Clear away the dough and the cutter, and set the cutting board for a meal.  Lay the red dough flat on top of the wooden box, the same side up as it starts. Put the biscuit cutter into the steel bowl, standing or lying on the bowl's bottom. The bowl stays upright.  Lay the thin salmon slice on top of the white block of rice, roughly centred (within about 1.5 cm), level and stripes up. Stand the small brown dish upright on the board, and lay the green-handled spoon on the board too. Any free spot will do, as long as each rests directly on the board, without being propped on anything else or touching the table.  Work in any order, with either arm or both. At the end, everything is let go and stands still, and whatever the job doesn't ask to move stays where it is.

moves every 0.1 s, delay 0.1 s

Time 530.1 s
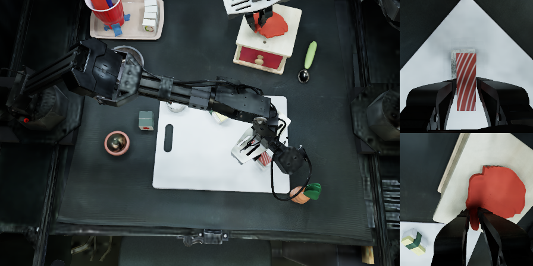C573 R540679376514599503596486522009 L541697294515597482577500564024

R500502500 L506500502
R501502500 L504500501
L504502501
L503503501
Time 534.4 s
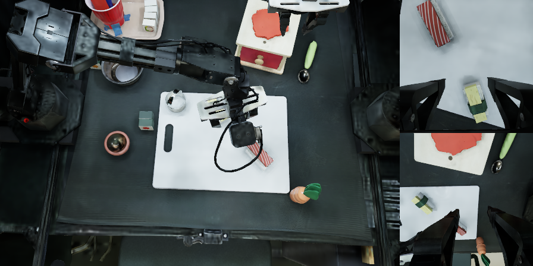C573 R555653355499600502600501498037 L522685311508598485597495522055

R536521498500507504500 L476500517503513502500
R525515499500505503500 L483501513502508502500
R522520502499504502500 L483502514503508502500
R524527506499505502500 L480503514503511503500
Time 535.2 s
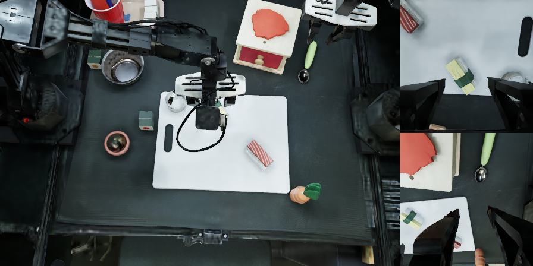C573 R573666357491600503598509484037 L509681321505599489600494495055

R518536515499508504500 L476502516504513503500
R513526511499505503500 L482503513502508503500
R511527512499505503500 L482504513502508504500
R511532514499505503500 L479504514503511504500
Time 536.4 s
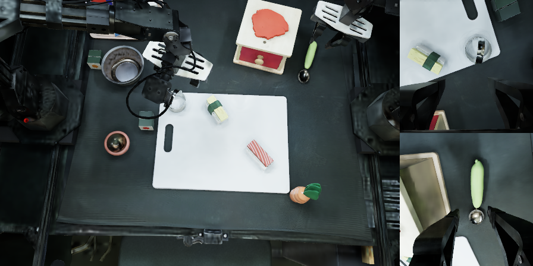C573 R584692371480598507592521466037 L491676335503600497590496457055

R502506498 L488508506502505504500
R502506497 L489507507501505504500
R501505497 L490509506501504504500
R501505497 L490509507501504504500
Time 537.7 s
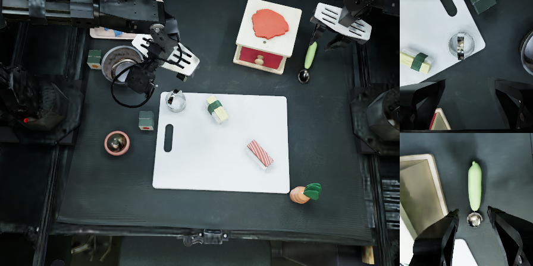C573 R584694371480598506592521466037 L485674339502600501584498446055

L499508500500500503500
L499506500
L500503499
L500502500
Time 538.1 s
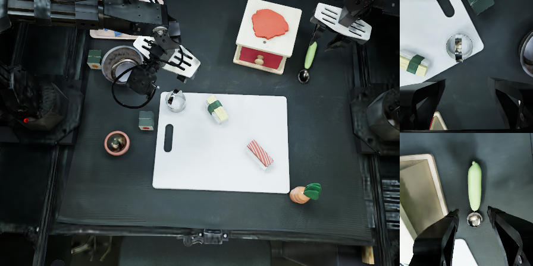C573 R584694371480598506592521466037 L485676340500600501584501446055

hold
hold
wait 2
R499512501 L500510489
R498525502500498500500 L500520477
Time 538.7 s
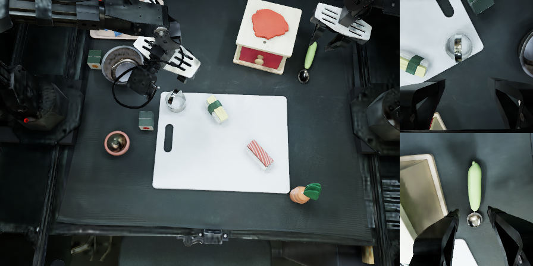C573 R584694371480598506592521466037 L485677339499600501584501446055

R498521501 L500517479
R499518501 L499521486
R498519501500498500500 L499526494
R499517501 L500523497
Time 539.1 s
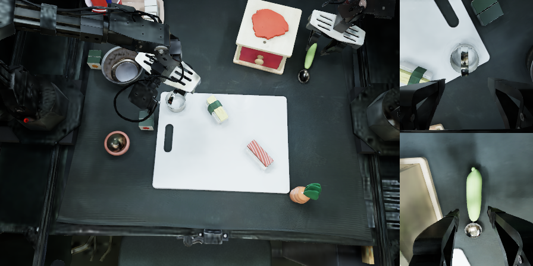C573 R584702372480598505592520468037 L485684334499600501584501446055

R498512500 L499517498
R499510500 L500512498
R498509499 L499511498
R499505500 L499507498
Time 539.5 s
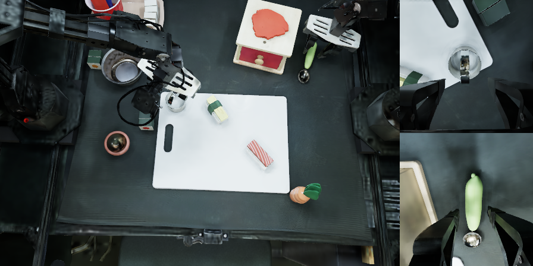C573 R584706372480598505593520469037 L485690334499600501584501446055

R499502500 L499504498
L499501498
hold
L500501498
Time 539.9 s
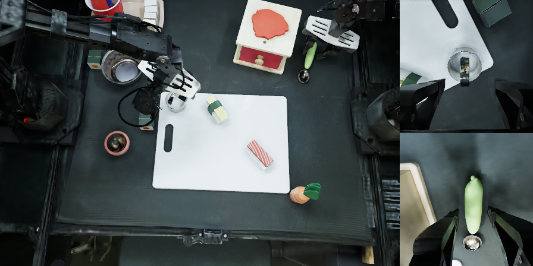C573 R584707372480598505593520468037 L485691334499600501584501446055

hold
hold
hold
R500500499500500500463 L500500500500500500460
R500500499500500500463 L500499500500500500460
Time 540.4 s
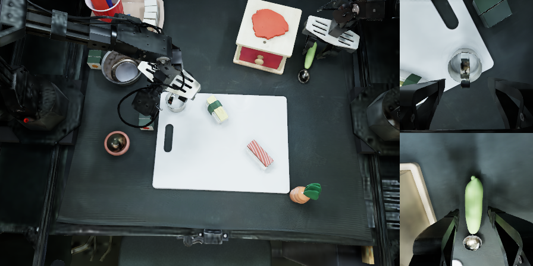C573 R584707372480598505593520468030 L485691333499600501584501446048

R500499500500500501477 L500500500500500500460
R499500500500500501481 L500500500500500500478
R500500500500501500481 L500500500500500500492
R501499500500501500481 L500499500500500500492
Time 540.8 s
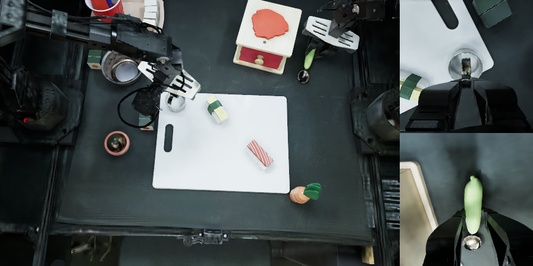C573 R583707372480598505593521468020 L485691333499600501584501446009

L500500500500500500492
R500489500 L500489500
R500478500 L500478500
R499472502 L502470500
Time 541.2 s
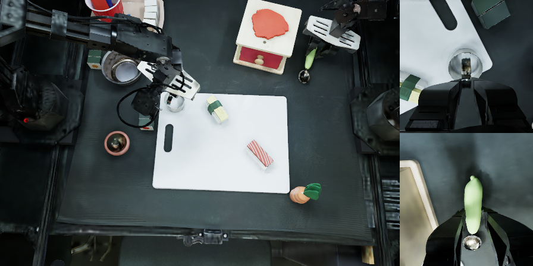C573 R584706371480598504593520468020 L484691333498600501584502446009

R497470505 L505465501
R497479506 L505475501
R497489505 L504484500
R497495505 L504490500
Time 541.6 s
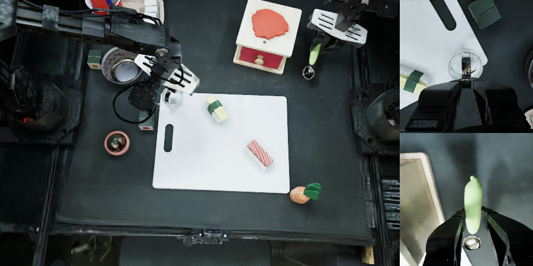C573 R584699371480598504593520468020 L484684333497600501584503446009

R497496506 L504491500
R496496506 L505491500
R497496505 L505490500
R497497504 L503493500
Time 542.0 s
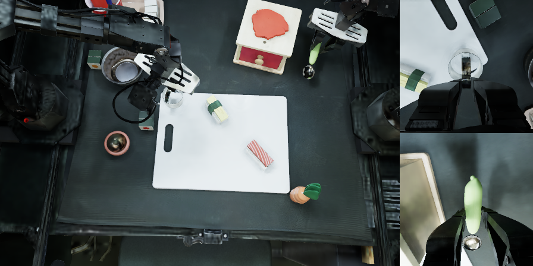C573 R584698371480598504593520468020 L484683333498600501584502446009

R499498502 L502496500
R499499502 L501498500
hold
hold
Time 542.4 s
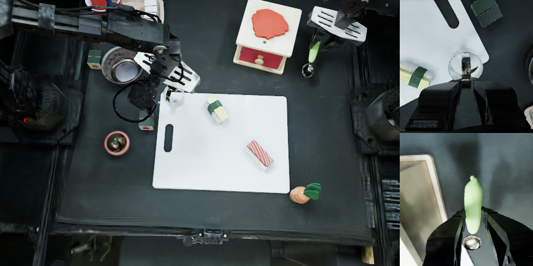C573 R583697372480598505593521468020 L485681333499600501584501446009

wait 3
R496489491500502500490 L488498508
R492479481500504500490 L475496516
R490476477501503500490 L469497520
R489474475501502500490 L466499524
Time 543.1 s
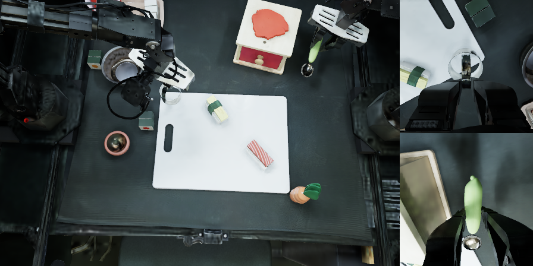C573 R582693369480598506591521463020 L481679335501600501584500445009

R489473474500503500490 L463500524
R488471473500503500490 L461499525
R492480481 L471502518499499503492
R491481481501502499490 L471502518499498503492
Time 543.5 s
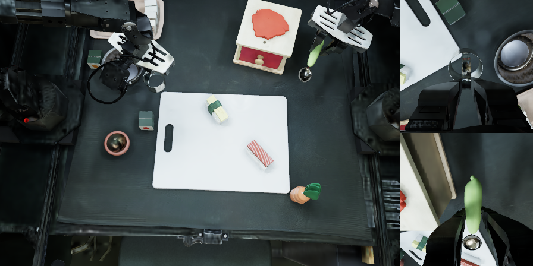C573 R578683360480598507588521458020 L470677343501600501584499445009

R489478478501504499490 L466502519499499503492
R485473472501504500490 L461500523
R490482480 L471503516
R488486479500502499490 L470504516499498503492
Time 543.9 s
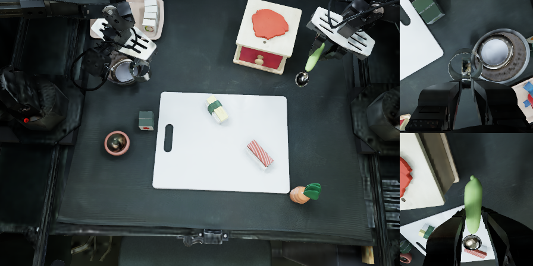C573 R574676353481598509585521453020 L461675350501600501584499446009

R484487475500505499490 L466505518
R478484468500505500490 L460503523
R476493467501505499490 L469515517499498503492
R474502468501506499490 L479527510499499503492
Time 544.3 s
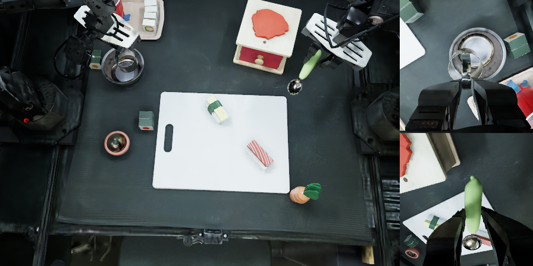C573 R568671344481598510581521445020 L451674356501600501584500446009

R473509469501505499490 L486534506
R473517473500505499490 L490535504498500503492
R474523477500504499490 L491535501498499503492
R474527480501504499490 L493534500498499503492
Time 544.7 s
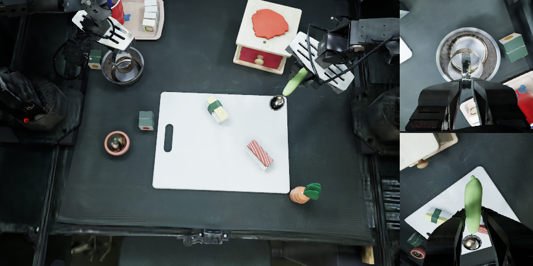C573 R559674334483598512575520437020 L448682359502600502584499446009

R483519487 L493525499498499503492
R484520487501502500490 L493520499498499504492
R481524487501503500490 L492519499498499504492
R477529483501503500490 L492520499498499504492
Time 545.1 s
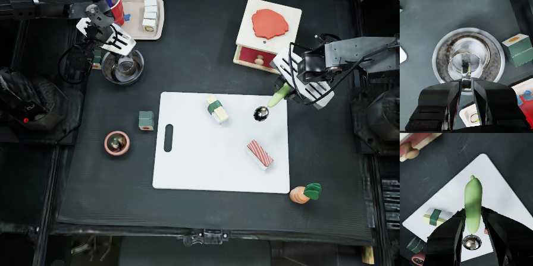C573 R552682329484598513571520433020 L448687359502600502584499446009

R485520487 L492517499498500504492
R485521487500502500490 L492514499498500504492
R483523487500503500490 L492511499498500504492
R483525485500503499490 L492511499498499504492
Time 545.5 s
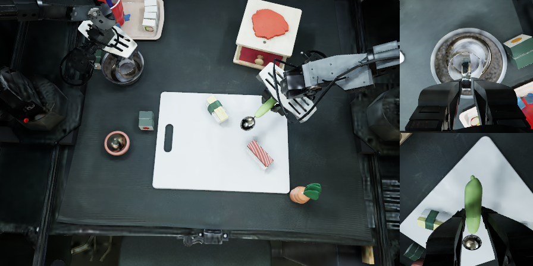C573 R545691325485598514567520429020 L449689359502600502584499446009

R486520488500502499490 L492510498498499503492
R491517492 L492510499498500504492
R495516495 L494507499
R496515495 L496504500
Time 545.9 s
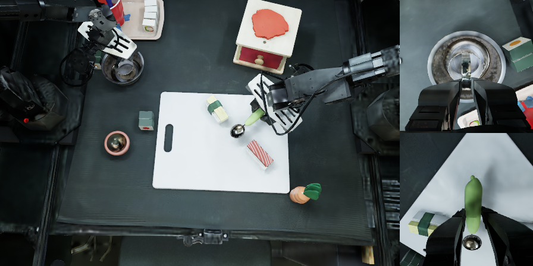C573 R541698322486598514565520426020 L447691358500600500584500446009

R498512496 L497502500
R500510495 L498501499
R500506496 L500501500
R502506497
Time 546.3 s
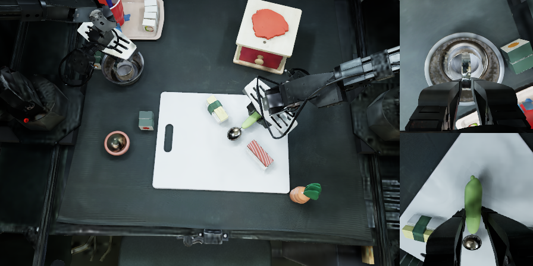C573 R539702322486598514564520426020 L447692358499600500584501446009

R503508497
R503509498
R504510498
R506507498
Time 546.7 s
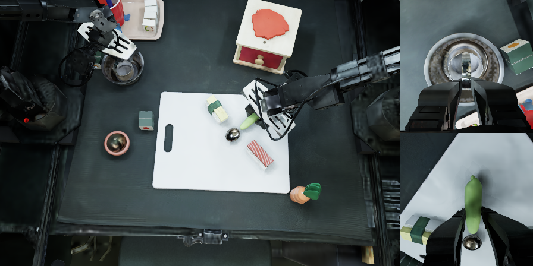C573 R538704322485598514564521426020 L447692358498600500584501446009

R506505498
R507503498
R508504498
R507503498
R507503498
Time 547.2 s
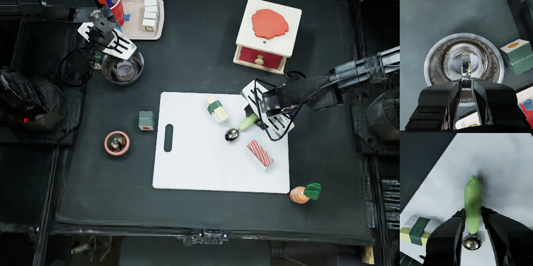C573 R538705321485598514564521426020 L447692358498600500584501446009

R506503498
R504501500
hold
hold
